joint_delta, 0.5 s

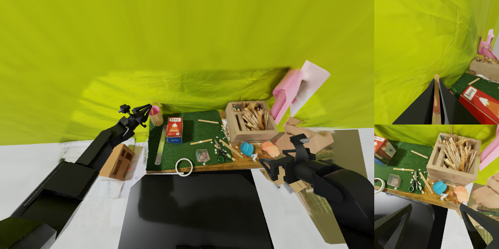R joints 35 24 -17 -131 -32 13 61, 332 -285 174, 59 18 -79, 29 -96 0, 99. L joints 9 -30 -18 71 23 -32 25, 585 213 149, 77 -63 10, -63 -78 0, 8. Torso joints 260. Base. Camera 220 27 605, 50 0 -87, 0 -100 0

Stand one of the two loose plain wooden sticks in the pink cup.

R500500500500500500500499 L502506495500495500500495
